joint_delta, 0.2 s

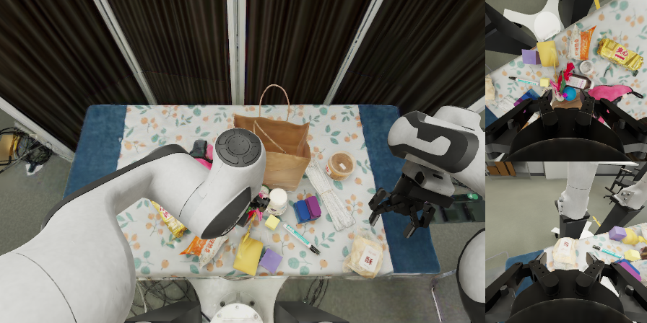R joints -30 16 3 -127 -3 97 127, 303 -413 136, -66 28 -69, 32 94 8, 85. L joints -33 -6 -4 -144 1 139 125, 367 -24 191, 2 0 -100, 46 89 1, 60. Camera 181 -35 883, 39 1 -92, 0 -100 -1

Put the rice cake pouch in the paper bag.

R481616479583541448538500 L490580493537494534590501
